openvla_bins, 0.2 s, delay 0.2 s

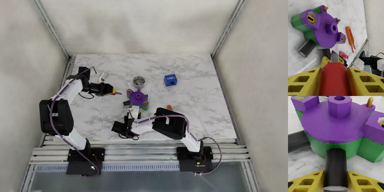R -56 103 1004, 12 -55 83, 99 12 -6, 26. L -180 -23 922, 84 17 52, 54 -18 -82, 30. Camera 943, 1 -51 -86

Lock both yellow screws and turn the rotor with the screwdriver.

128 128 128 128 128 128 0 136 118 131 115 103 138 0
